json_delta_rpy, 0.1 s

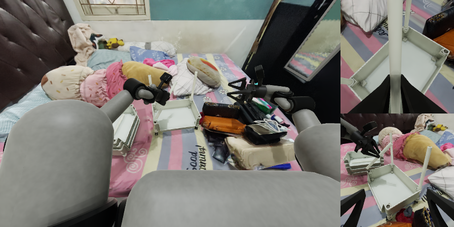R 533 -226 328, 37 91 -15, 93 -38 -1, 89. L 560 81 253, 61 -45 -65, -63 -78 -5, 14. Base. Camera 65 61 644, 69 0 -72, 1 -100 0

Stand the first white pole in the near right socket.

{"left": {"position": {"x": -2.2, "y": -29.4, "z": 2.3}, "rotation": {"roll": -2.1, "pitch": -2.0, "yaw": -0.5}, "grip": 0.00}}
